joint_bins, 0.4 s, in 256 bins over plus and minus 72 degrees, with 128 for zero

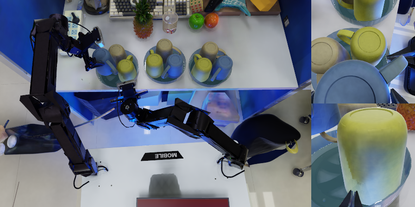R joints 65 137 75 48 49 12, 365 143 54, 95 24 -20, 24 -97 -3, 0. L joints 2 119 119 -82 36 77, 432 225 192, 12 -60 -79, -97 -24 4, 77. Camera -35 27 925, 32 -2 -95, -7 -100 0

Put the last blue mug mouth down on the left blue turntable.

128 128 128 128 128 128 0 128 127 110 144 127 129 189
